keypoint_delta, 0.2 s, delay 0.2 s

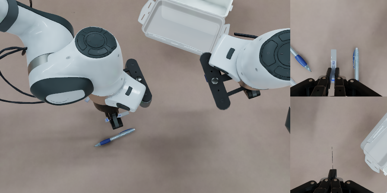R 244 640 370, 12 89 44, -34 -38 86, 1. L -83 765 301, -1 100 -1, 37 -1 -93, 10. Camera 799, 1 90 43, 100 -1 0

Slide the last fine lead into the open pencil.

R499500500499498504502501496 L503516501500501505502500496
